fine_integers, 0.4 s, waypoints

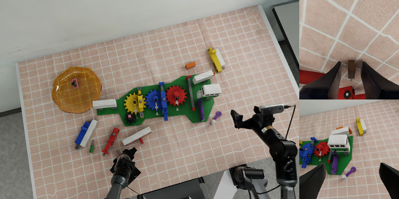R 253 -318 258, 73 2 -69, -9 -99 -13, 92. L 224 209 19, 20 10 -97, -46 89 0, 33. Camera 167 97 1180, 25 -7 -97, -27 -96 0
25326,-31791,25844,-28026,2117,-12023,9235,22395,20948,1875,-6928,28367,735,3288

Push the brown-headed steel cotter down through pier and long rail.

25327,-31789,25850,-28025,2116,-12024,9116,22421,21096,1483,-6916,28340,863,2969
